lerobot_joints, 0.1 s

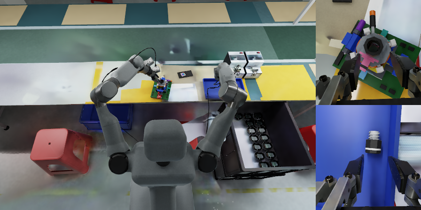R joints -120 -64 32 59 -128 -3 57, 585 -512 73, 1 -26 -97, -100 -2 0, 37. L joints 126 75 -72 -59 -92 23 49, 661 2 155, 16 -48 -86, -95 -30 -1, 41. Camera -160 26 1257, 47 -1 -88, -2 -100 0
{"right_j1.pos": -120.0, "right_j2.pos": -64.4, "right_j3.pos": 31.7, "right_j4.pos": 59.3, "right_j5.pos": -128.0, "right_j6.pos": -2.9, "right_j7.pos": 56.7, "right_grip.pos": 37, "left_j1.pos": 126.0, "left_j2.pos": 75.0, "left_j3.pos": -72.2, "left_j4.pos": -59.5, "left_j5.pos": -92.0, "left_j6.pos": 22.6, "left_j7.pos": 48.6, "left_grip.pos": 41}

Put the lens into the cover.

{"right_j1.pos": -123.9, "right_j2.pos": -67.7, "right_j3.pos": 31.4, "right_j4.pos": 58.3, "right_j5.pos": -127.5, "right_j6.pos": 4.3, "right_j7.pos": 55.9, "right_grip.pos": 38, "left_j1.pos": 126.0, "left_j2.pos": 75.0, "left_j3.pos": -72.4, "left_j4.pos": -59.5, "left_j5.pos": -91.9, "left_j6.pos": 22.6, "left_j7.pos": 48.5, "left_grip.pos": 41}
